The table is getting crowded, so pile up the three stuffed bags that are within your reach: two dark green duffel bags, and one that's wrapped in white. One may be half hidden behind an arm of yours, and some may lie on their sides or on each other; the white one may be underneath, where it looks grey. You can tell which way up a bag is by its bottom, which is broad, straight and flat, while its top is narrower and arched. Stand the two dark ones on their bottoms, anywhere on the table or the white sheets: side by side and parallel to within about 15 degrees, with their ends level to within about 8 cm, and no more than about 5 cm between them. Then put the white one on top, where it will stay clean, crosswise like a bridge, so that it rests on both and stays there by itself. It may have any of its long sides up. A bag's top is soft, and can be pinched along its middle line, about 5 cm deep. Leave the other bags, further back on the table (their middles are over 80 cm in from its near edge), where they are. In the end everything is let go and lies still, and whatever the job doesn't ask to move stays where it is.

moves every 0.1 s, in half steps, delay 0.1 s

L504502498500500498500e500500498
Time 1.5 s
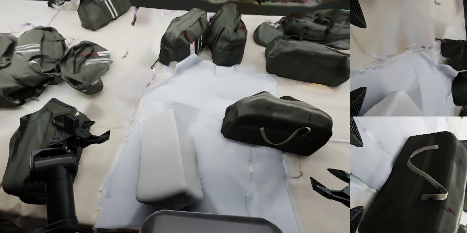C561 R652693292470560574593501537095e599642199 L411696347538559571588500452095e421649223

L514510491498500492500e500500494
L527522478495500484500e499500488
L538536466491500476500e499500482
L548544455488498469500e499500476
L555546447486498463500e498500470
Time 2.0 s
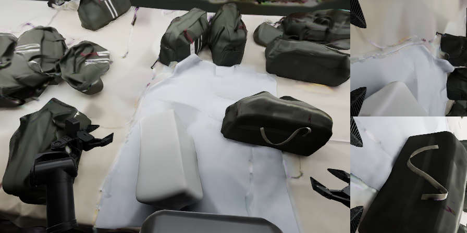C561 R652693292470560574593501537095e599642199 L419700342548554569587483453095e421649220

L560548436484496459500e496498466
L562546430481494455500e496498462
L560544422479494453500e496496460
L556538421479492451500e496494460
L550532421477488449500e496494458
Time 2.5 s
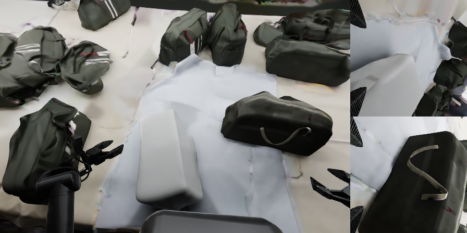C561 R652693292470560574593501537095e599642199 L435709326565539565572442463095e420648211

L543528419477486449500e497492456
L536520422477484449500e497490456
L526516426477482451500e496490458
L518512431477482455500e496488460
L510510435480482457500e496488462
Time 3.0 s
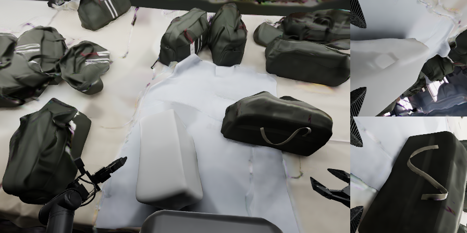C561 R652693292470560574593501537095e599642199 L443711309568520570541410485095e420646202

L503506444482482461500e498488466
L497506450482484467500e498490470
L494504460484486473500e499490474
L494504466489488477500e499492480
L495504474491490482500e499494484
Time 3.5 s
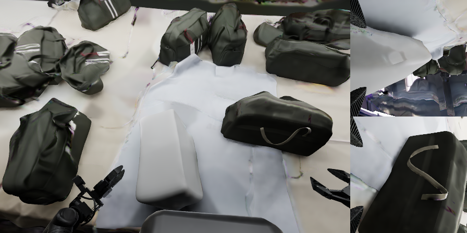C561 R652693292470560574593501537095e599642199 L442710299562510578514401501095e419643195

L497504482493494490500e499496490
L500504492e500498494
L502502496
hold
hold
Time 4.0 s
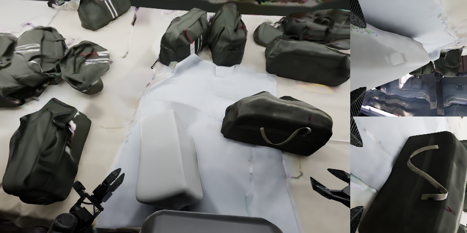C561 R652693292470560574593501537095e599642199 L442711297560509579510401504095e419643193

hold
R500500504e500500500
R501496512502502500500e500500504
R503492526506504500500e498502506
R506488540510508499500e499502512
R505486554512510499500e497504514
R504482564514512499500e495504518
R504478572516512499500e495504522
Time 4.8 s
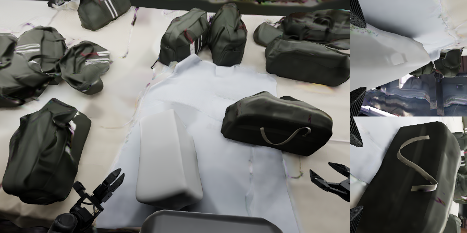C561 R655690302477554581596497529095e599642202 L442711297560509579510401504095e419643193

R507472580520514499500e495504526
R509468588520518501500e496504528
R509464592520520503500e494504530
R509460594522522503500e494504534
R509456594522524505500e492504537
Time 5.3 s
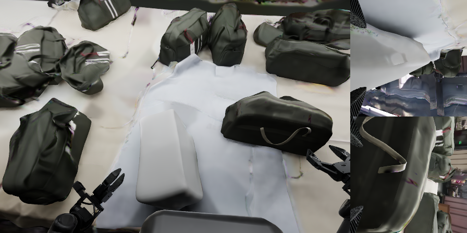C561 R659681324493538592599494510095e598643209 L442711297560509579510401504095e419643193

R507454594520526507500e492502539
R509452594520526507500e492500541
R507450592521526509500e492500543
R509452586519530511500e491498545
R507456582517530513500e491498545
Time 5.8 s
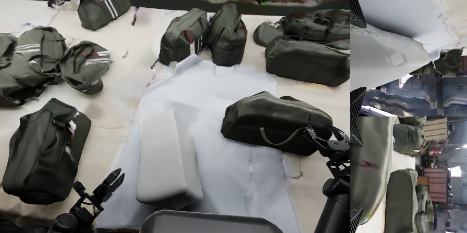C561 R664669346517521596598501482095e596643219 L442711297560509579510401504095e419643193

R500458578515530513500e491496547
R500462572513530515500e491494547
R494468566509528518500e491492547
R491474561507530518500e491490547
R485476555505530520500e489488547
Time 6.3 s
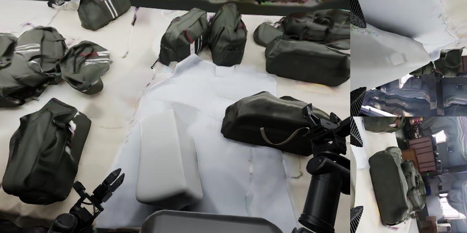C561 R666661362543516589588517455095e594641230 L442711297560509579510401504095e419643193

R477484549501528520500e489488547
R474486544499526520500e489486547
R468490540497524518500e489484547
R464494534493524518500e489482545
R456496529491522519500e488482543
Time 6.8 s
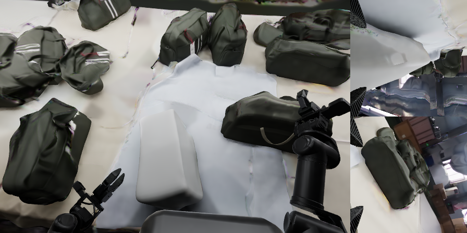C561 R661660370561528574568530433095e591638240 L442711297560509579510401504095e419643193

R451496523491520517500e488482541
R449498515489520517500e490480539
R447500511485518515500e490480537
R446496507485516513500e490478537
R446494503485514513500e490480533
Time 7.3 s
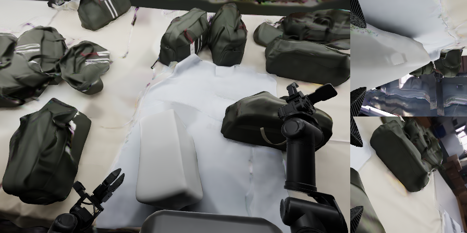C561 R650661372568546557549529418095e589633250 L442711297560509579510401504095e419643193

R446494497485512511500e490480531
R448492495484512509500e490480529
R450492493484510507500e490480527
R453488491484510507500e491482525
R457488488486508505500e493482522
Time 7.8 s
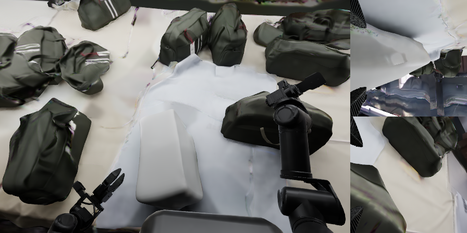C561 R638660368570559540536519409095e586629256 L442711297560509579510401504095e419643193

R461488490488506503500e493486518
R467490490488506503500e493486516
R471490492490504503500e495488514
R478490493492502502500e497490510
R484494495494502502500e496494508
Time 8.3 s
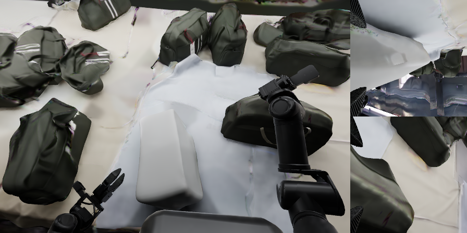C561 R631659365570564530531511406095e585626260 L442711297560509579510401504095e419643193

R488494499e496496506
R492498500e498498502
R496500500
hold
hold
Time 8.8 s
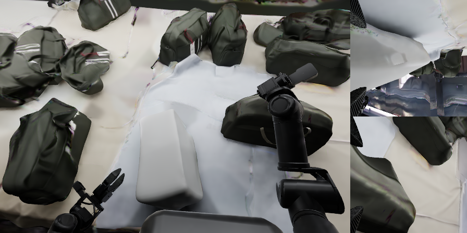C561 R629658364570565530531510405095e584625261 L442711297560509579510401504095e420644195

hold
R508526494496508502500 L521520511500500500495
R517554489492518506500 L541542524500500500495
R527586484490520509500 L570554540502500498495
R535600484492520508500 L587554553
R533594484494514506500 L585534551
R525574491496504502500 L573512546e520514533
